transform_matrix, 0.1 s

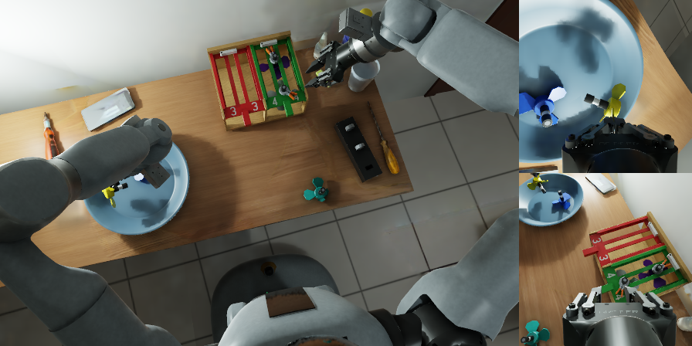R 563 -166 267, 15 48 -86, 95 -30 0, 36. L 435 388 112, -3 57 -82, -64 62 45, 3. Camera 160 34 1109, 22 -4 -97, -19 -98 0
right matrix: 0.259 0.954 0.150 0.563 0.825 -0.299 0.480 -0.166 0.503 -0.001 -0.864 0.267; gripper: 0.036
left matrix: -0.765 -0.643 -0.033 0.435 -0.545 0.619 0.566 0.388 -0.343 0.451 -0.824 0.112; gripper: 0.003

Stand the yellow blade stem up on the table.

right matrix: 0.259 0.954 0.152 0.563 0.824 -0.300 0.480 -0.166 0.504 0.001 -0.864 0.267
left matrix: -0.764 -0.645 -0.033 0.435 -0.546 0.618 0.565 0.388 -0.344 0.450 -0.824 0.116; gripper: 0.000
